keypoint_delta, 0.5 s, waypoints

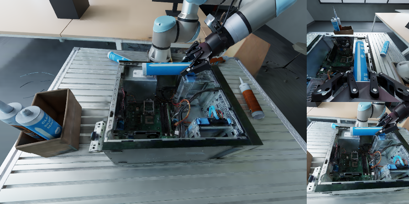R 142 291 391, -61 79 -3, -5 0 100, 48. Camera 486, 8 80 60, 100 -10 0

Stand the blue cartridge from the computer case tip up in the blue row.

R500472499499499512501500489
